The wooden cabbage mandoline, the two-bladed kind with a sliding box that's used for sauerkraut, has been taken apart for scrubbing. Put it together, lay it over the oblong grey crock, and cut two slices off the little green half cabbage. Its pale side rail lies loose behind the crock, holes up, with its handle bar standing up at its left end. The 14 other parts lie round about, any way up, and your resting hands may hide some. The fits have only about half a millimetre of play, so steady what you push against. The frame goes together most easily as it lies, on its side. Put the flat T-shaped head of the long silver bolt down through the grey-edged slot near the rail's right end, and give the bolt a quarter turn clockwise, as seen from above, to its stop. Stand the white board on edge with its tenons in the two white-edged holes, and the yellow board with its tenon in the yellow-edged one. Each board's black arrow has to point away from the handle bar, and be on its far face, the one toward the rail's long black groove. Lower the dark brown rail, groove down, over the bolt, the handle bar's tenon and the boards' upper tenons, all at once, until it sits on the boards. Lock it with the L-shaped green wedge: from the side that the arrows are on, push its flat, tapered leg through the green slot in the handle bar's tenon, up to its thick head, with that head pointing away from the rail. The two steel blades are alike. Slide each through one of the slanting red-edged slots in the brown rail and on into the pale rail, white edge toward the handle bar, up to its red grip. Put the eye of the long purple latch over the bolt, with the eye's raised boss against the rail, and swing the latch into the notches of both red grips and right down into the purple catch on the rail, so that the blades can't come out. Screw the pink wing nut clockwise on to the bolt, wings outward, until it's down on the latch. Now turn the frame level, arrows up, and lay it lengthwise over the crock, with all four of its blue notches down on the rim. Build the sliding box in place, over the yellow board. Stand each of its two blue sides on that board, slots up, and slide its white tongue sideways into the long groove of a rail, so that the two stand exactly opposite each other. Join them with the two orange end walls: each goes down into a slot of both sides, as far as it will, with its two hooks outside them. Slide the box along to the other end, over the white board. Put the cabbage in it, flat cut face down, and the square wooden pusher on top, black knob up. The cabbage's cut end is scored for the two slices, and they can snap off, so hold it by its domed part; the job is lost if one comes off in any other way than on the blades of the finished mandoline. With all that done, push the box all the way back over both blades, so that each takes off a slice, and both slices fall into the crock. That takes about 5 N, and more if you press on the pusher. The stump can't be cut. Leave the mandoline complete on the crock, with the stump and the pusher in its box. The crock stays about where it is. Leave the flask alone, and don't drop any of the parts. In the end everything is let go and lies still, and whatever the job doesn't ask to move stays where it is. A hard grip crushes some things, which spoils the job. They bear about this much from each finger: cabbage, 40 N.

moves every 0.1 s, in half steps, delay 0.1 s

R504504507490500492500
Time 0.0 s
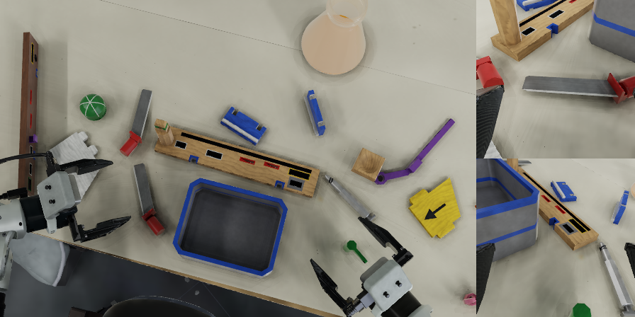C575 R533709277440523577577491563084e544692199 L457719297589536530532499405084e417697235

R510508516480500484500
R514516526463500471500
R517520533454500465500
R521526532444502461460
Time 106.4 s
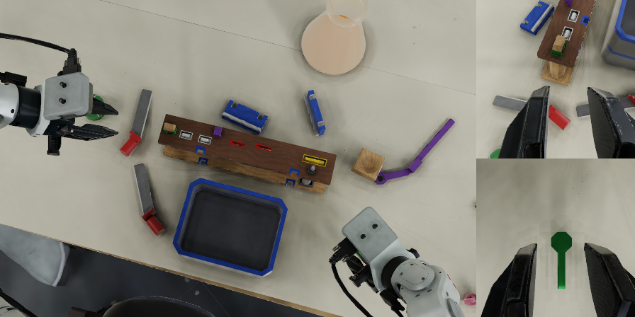C575 R542720275469586541578499562030e563667216 L460694314576565501503499400024e414667267

R497514503
R495512505
R497512503
R497514503
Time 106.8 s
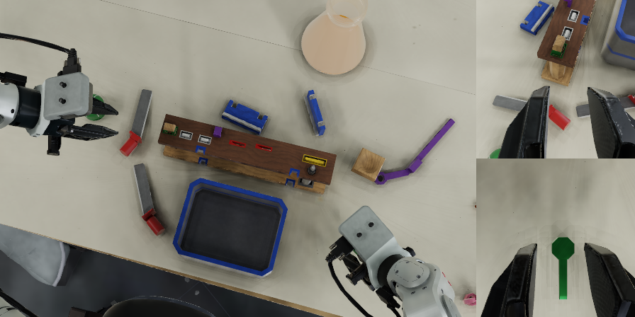C575 R541722276469586541578499562030e563669217 L460694314576565501503499400024e414667267

R498510500500500500470
R500504500500500500470
R500500500500498500485
R500500500498498498488
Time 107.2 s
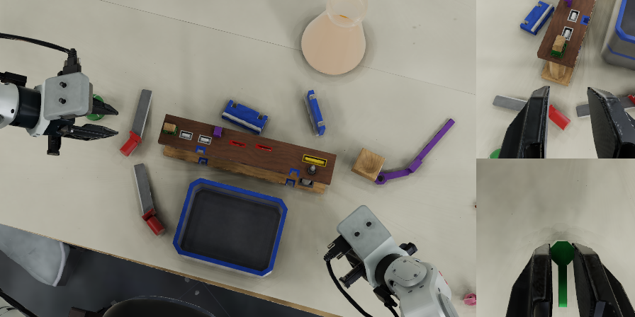C575 R541723276469586541578499562013e562670217 L460694314576565501503499400024e414667267

R500500500500498498488
R500500498500500498488
hold
hold
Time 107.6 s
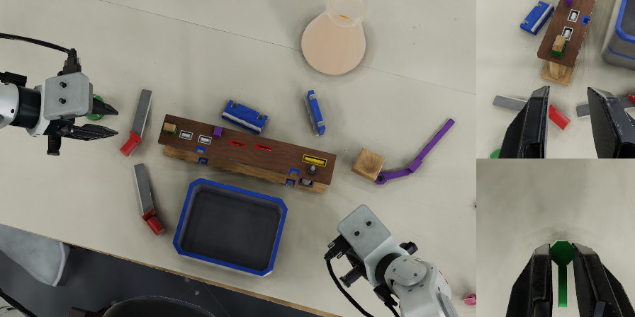C575 R541723276469586541578498562013e562670218 L460694314576565501503499400024e414667267

hold
hold
R500488498498500500490 L517492492499498486500
R498476498 L532484487500498471500
R487464507499500516490 L558470477500498451500
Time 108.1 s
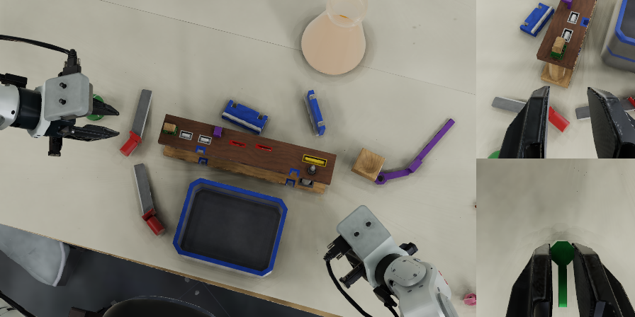C575 R541723276470587540578498562013e563669218 L461694314578562502504498400024e414668266

R479458515501498533490 L574456474501498436500
R469446527501500553490 L585448467499500429505
R461432537502500567490 L585440467500498426505
R454424541502502575490 L581440468500498426500
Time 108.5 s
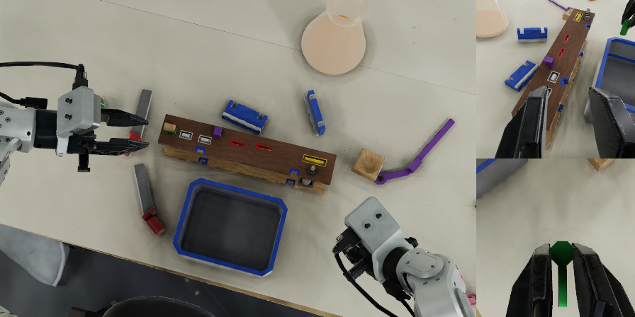C575 R537715278452579539576516563013e563669219 L473690309595531503505494400027e413675262

R455422536500502578490 L579442467501498428500
R457422536500502578490 L577444469501496428500
R457420536501502580490 L577446467501496430500
R457420536501502580490 L573450468500496433500
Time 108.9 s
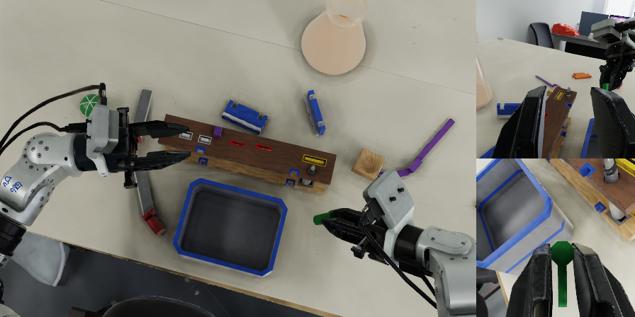C575 R529703284423550539562548562013e562673224 L487681304599488506504491401028e418688259

R456420534500500578490 L568460465499498439500
R458418534500500578490 L555472470500500455500
R458418534500500578490 L544478476501500467500
R461416535501500580490 L528492486501500484500
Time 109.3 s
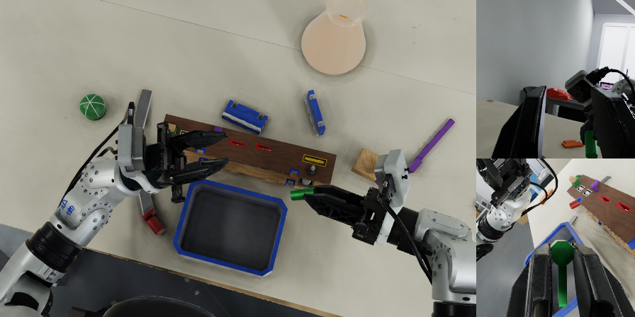C575 R521690290409511540535571561013e558680230 L498673300588454508503489401028e429699257

R461414535501500580490 L515496486500502492500
R464418532502500573490 L508500490
R466420530501500569490 L508500488
R471434525502500555490 L508500488
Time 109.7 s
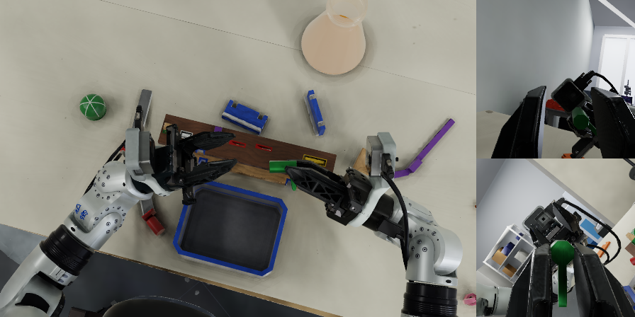C575 R514678296414470541501580560013e552687236 L499673299586450509504489401028e432700257

R475446518503498542490 L508500490
R486466509503498524490 L506500490
R493478504505498513490e484510510 L503500493
R496486501503498505490e489506506 L501498496
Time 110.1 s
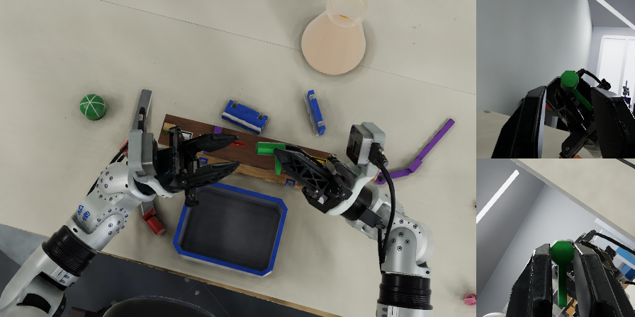C575 R510672299423452541483579560013e547691239 L500673298586449508503488401028e432701257

R494490499
R494492499
R491492498
R493492497
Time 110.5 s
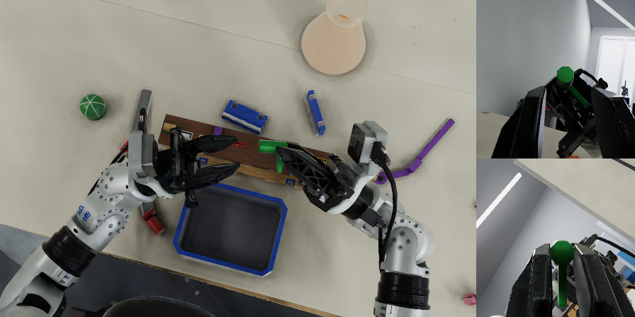C575 R511671300423451541483578560013e546692239 L500672298586449508502489401028e432701257

R496494499
R496496499
hold
hold
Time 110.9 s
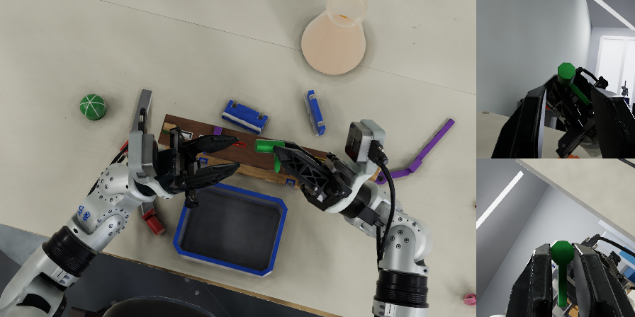C575 R510670299423451540482578561013e546692239 L500673298586449508502489401028e432701257

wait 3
L513492501499500496500
L523484503500498492500
L534478505
L533480509
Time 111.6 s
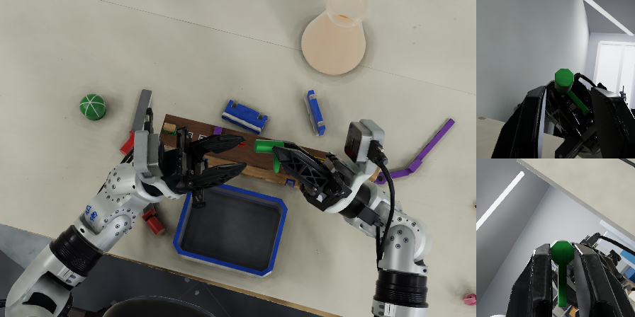C575 R510670299423450540482577561013e546692239 L503670298584446507501488401028e434701258

L528486506
L524492505
L513498503498500502471
L507500503498500502471
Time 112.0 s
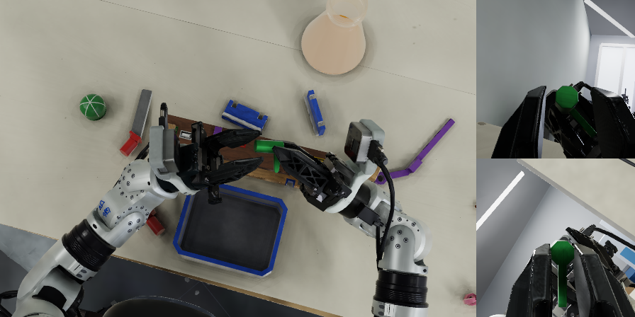C575 R510670299423450540481577561013e546692239 L507667299583445508502489401021e438701260

L503502503500500502486
L502502502500500502487
L502500502500500502487
L502500502500500502487
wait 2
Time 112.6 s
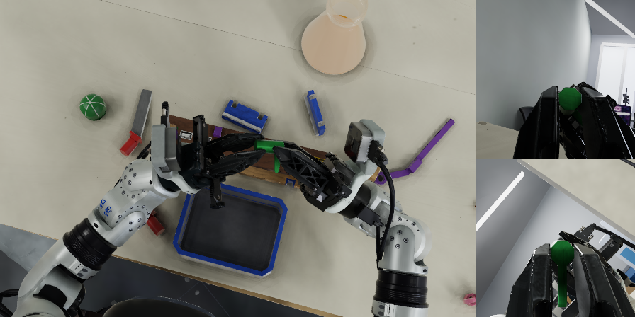C575 R510670299423450540481577561013e546692239 L508667299584446508503489401013e438701260

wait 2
R500500500500500500515
R500500500500500500515
R509506496500500500511
R517512492 L498496500
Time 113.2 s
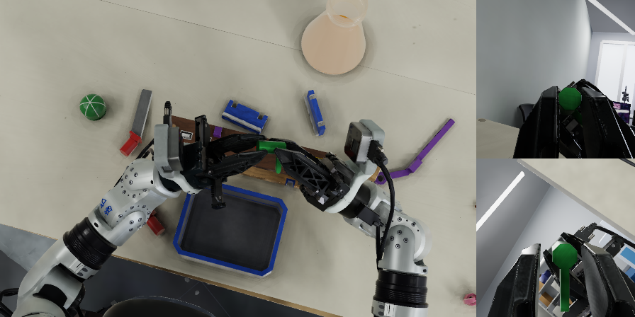C575 R510670299423450540481577561026e546692239 L508668299584447508502488401013e438701261

R530522485 L488498513498496511490
R539526483 L481500525495494524490
R525528493505500485500 L468514542489490543490
R507526503513496473500 L460528554486486556490
